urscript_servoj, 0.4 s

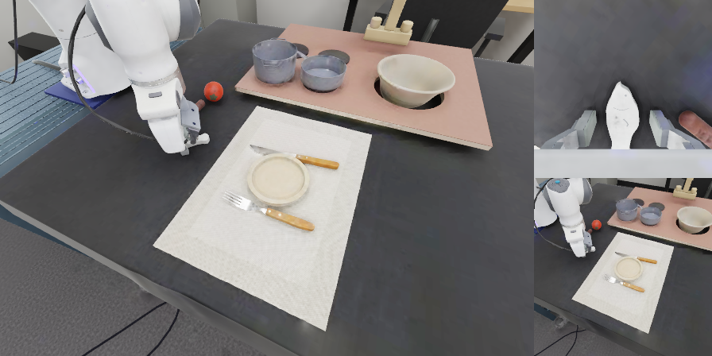R joints -10 21 -4 -156 22 177 -29, 352 -125 15, -1 0 -100, -61 79 0, 60. Camera 697 -399 389, -25 53 -81, 92 39 -2
servoj([-0.1740, 0.3646, -0.0693, -2.7279, 0.3852, 3.0895, -0.4997])
rq_move(62)

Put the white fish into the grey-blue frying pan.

servoj([-0.1740, 0.3646, -0.0679, -2.7269, 0.3927, 3.0895, -0.5117])
rq_move(192)
